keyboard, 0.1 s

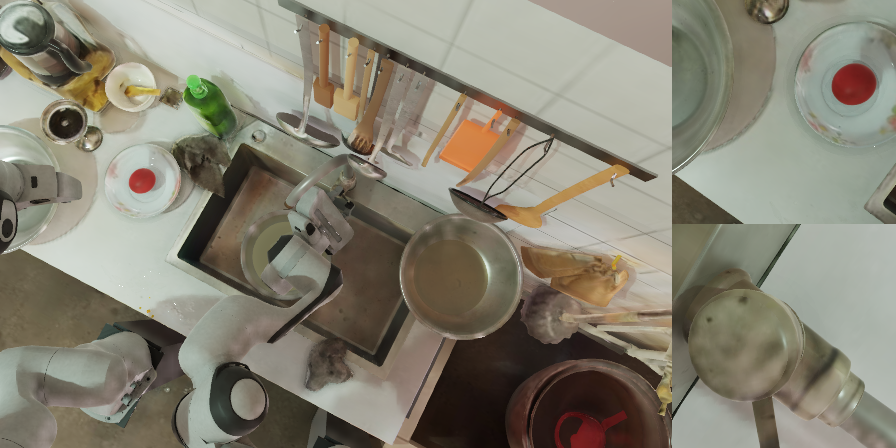R 28 1358 265, 62 9 78, -43 -80 43, 50. L -594 1107 210, 0 100 0, 99 0 14, 77. Camera 1629, 0 99 15, 100 0 0

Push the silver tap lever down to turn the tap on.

R> d2 f3 s2 i1 j1 x16
